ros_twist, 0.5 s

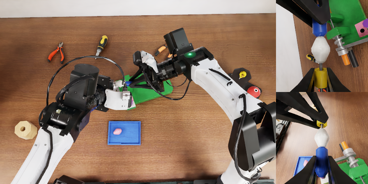R 330 46 208, -15 89 -44, 97 4 -25, 15. L 322 118 220, 62 -33 -71, -72 11 -68, 16. Camera 39 34 883, 36 0 -93, -2 -100 -1

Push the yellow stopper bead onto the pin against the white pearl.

right_twist: {linear: {x: -0.002, y: 0.003, z: 0.008}, angular: {x: 0.02, y: -0.01, z: 0.02}}
right_gripper: {position: 0.000}
left_twist: {linear: {x: -0.003, y: -0.027, z: -0.007}, angular: {x: -0.08, y: 0.02, z: -0.08}}
left_gripper: {position: 0.012}
